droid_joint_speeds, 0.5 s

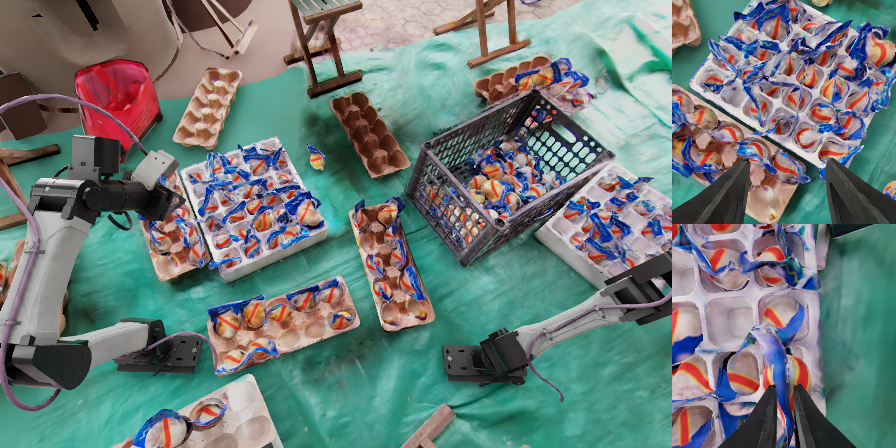R joints -66 131 126 -63 -5 -11, 231 -881 151, 24 -30 -92, -81 -59 -1, 10. L joints -2 69 79 -66 16 23, 284 341 292, 52 -30 -80, -50 -87 0, 46. Camera -132 -14 966, 47 -1 -88, 3 -100 2

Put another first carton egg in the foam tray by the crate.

[0.00, -0.03, -0.17, 0.14, 0.01, 0.01, 0.95, 0.00, 0.00, 0.00, 0.00, 0.00, 0.00, 0.47]
